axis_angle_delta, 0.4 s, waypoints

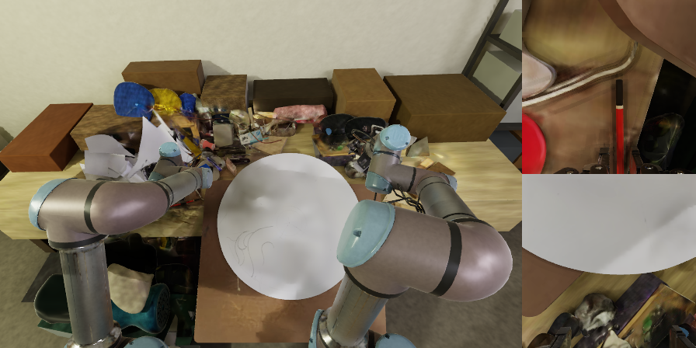R 656 -370 574, 58 0 -82, 60 68 42, 87. L 652 389 349, -1 8 -100, -96 -27 -1, 21. Camera -117 -4 1304, 70 2 -72, 0 -100 -3

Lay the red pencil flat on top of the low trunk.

right position: 0.0 0.0 0.0; gripper: 8.8
left position: -0.2 0.0 -1.1; rotation: -0.24 0.92 0.32 0.1; gripper: 2.1
